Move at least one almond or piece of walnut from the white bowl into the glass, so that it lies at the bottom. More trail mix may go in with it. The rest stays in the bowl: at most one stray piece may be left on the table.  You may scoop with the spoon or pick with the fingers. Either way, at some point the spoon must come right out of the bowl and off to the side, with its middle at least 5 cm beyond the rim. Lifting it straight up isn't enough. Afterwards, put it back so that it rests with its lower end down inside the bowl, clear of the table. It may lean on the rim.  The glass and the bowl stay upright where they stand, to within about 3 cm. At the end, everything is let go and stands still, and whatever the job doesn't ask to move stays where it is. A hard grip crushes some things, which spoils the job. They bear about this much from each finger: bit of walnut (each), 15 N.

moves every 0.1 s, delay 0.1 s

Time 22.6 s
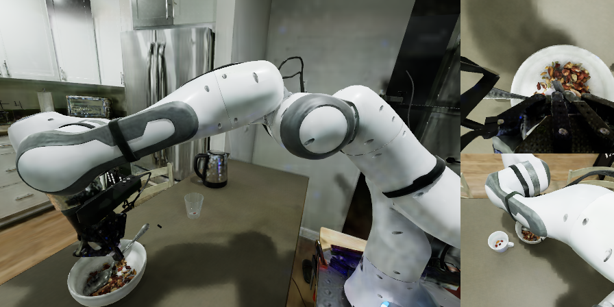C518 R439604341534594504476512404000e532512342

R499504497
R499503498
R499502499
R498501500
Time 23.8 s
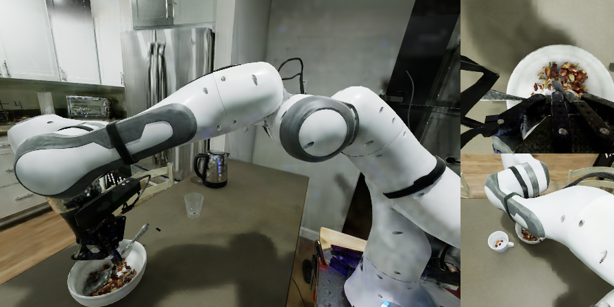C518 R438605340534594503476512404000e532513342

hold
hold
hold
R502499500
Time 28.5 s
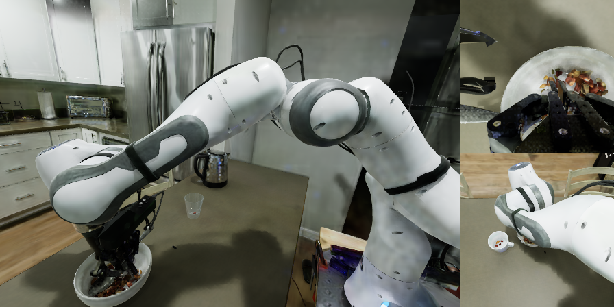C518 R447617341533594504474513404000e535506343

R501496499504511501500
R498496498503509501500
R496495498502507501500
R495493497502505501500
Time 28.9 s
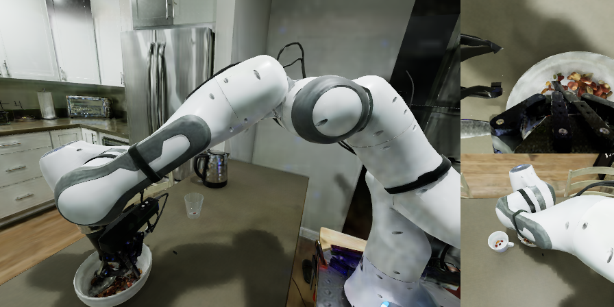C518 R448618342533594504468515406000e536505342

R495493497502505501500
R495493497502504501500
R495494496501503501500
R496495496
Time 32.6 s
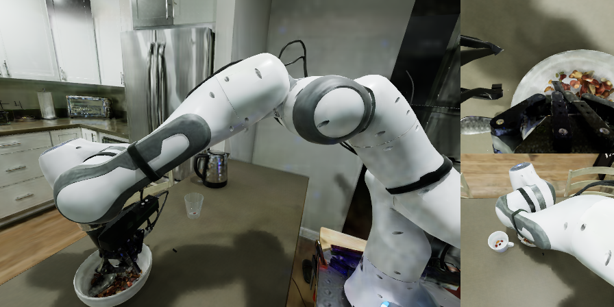C518 R448616343533594506468517407000e536504342

hold
hold
hold
hold
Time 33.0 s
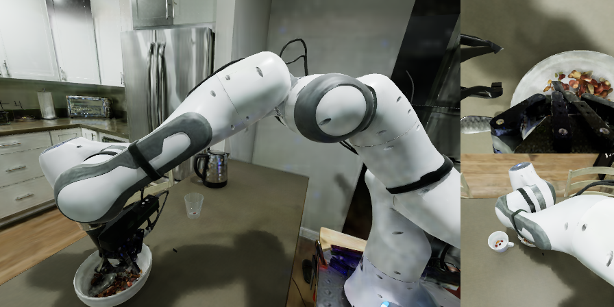C518 R448616343532594505468516407000e537504342

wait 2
R499503500
R498506500
R498507500
R498508500
R498510500
R498509500
R498508500
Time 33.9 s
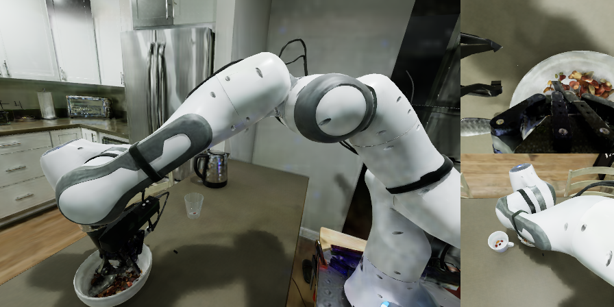C518 R448617343532594505468516407000e537504342

R497507500
R497506500
R497506500
R497506500
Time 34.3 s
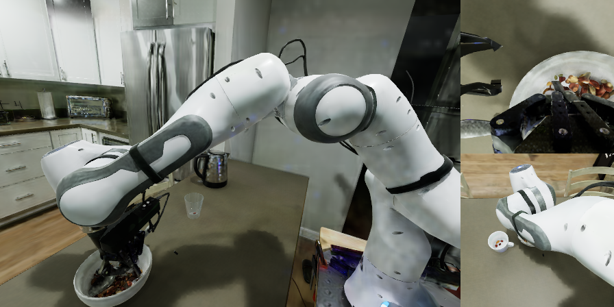C518 R448618343532594505468516407000e536504342

R497505500500500500520
R497503500500500500520
R497503500500500500519
R500505500500501499509
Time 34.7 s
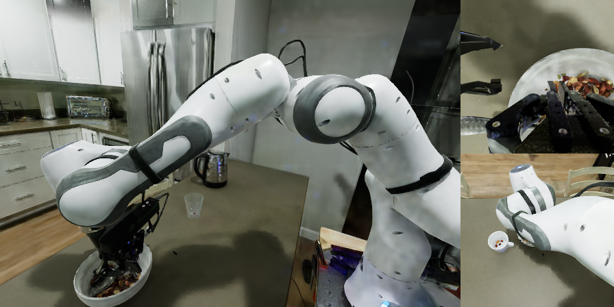C518 R447618343532595506468516407020e536504342

R499504500
R499502500
R498502499
R498502499
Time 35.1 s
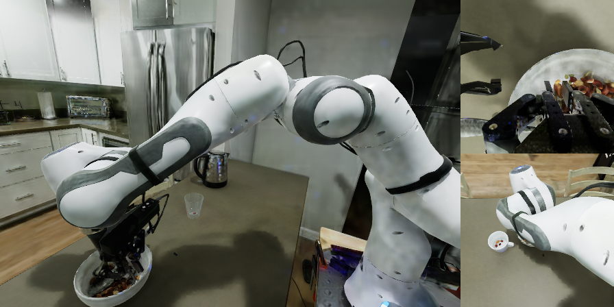C518 R448619343532595506468516407021e536505342

R499502499
R499501499
hold
hold
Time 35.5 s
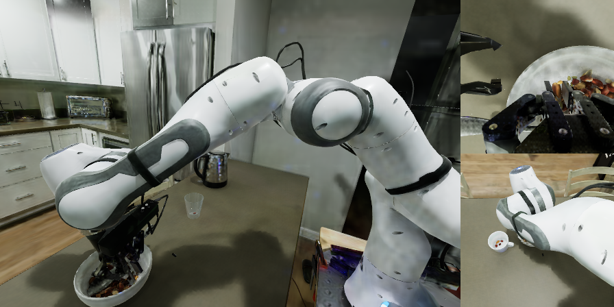C518 R447619343532595506468516407021e536506342

R502499500
R502498500
R502498500
R502498499
R502498499
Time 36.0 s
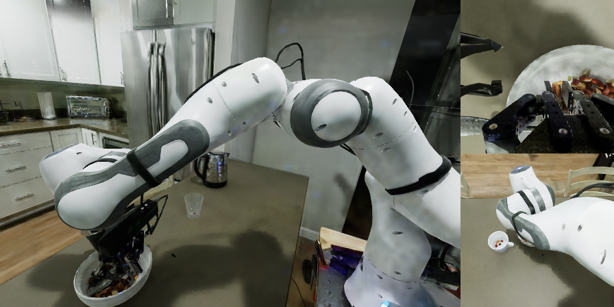C518 R447619343532594506468517407021e535506342

hold
hold
hold
hold
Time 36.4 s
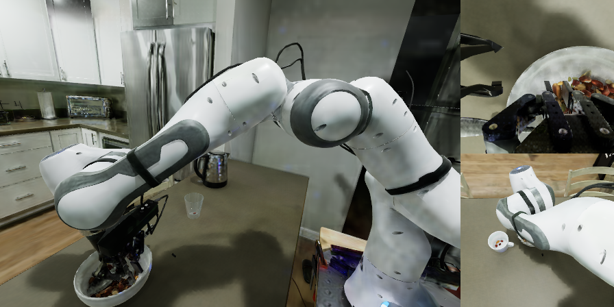C518 R447619343533594506468517407021e535506342

hold
hold
hold
hold
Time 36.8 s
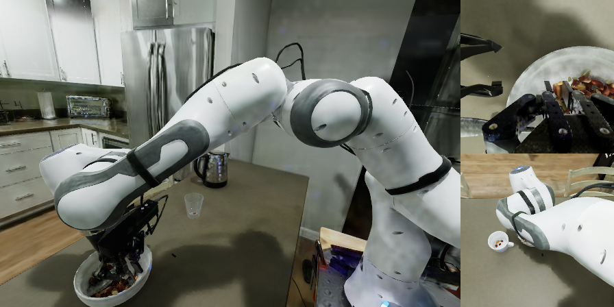C518 R447619342533594506468517407021e535506342

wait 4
R500501499
R499505499
R499505499
R499507499
R499508499
R499508499
R499508500
R499508500
R499508500
R499508500
R499507499
R499506499
R499506499
R499506499500500500479
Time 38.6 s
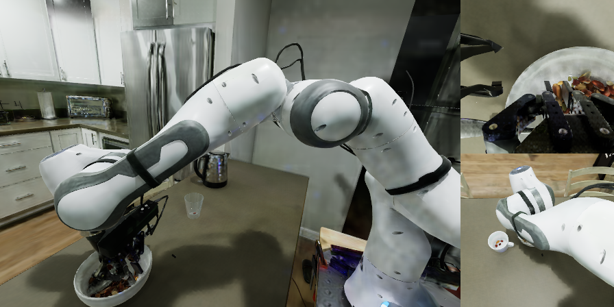C518 R447620342533594505468517407021e535506342

R499506499500500500480
R498506500500500500482
R498504500500499501490
R498504500500499501490
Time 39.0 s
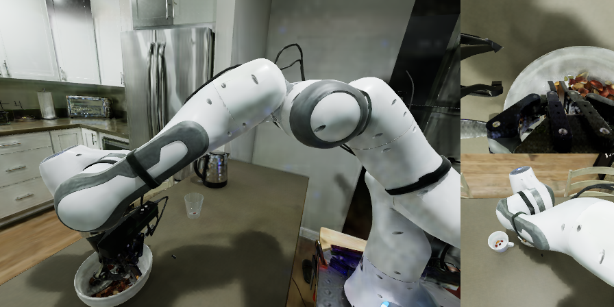C518 R447620342533594505467517407011e535506342

R498504500500499501490
R498504500
R498504500
R498504500
R498504500
R496488500
R493473499
R491457499
R490443499
R492434499
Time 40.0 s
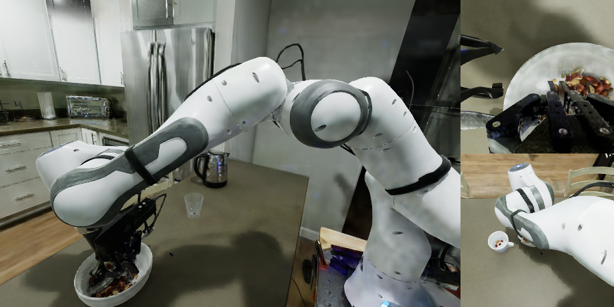C518 R444613342532595505467516407011e536505342

R493431499
R497448499
R500466500
R503481500
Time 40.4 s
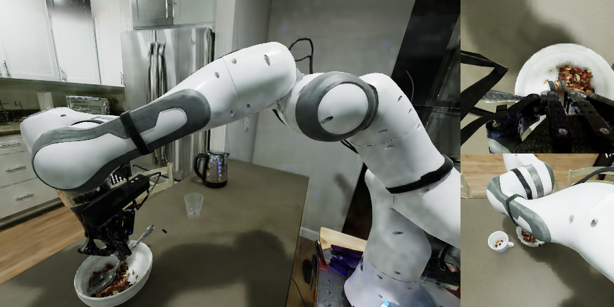C518 R442600341531595505467516407011e537503342

R504488501
R504489501
R502489501
R501491501
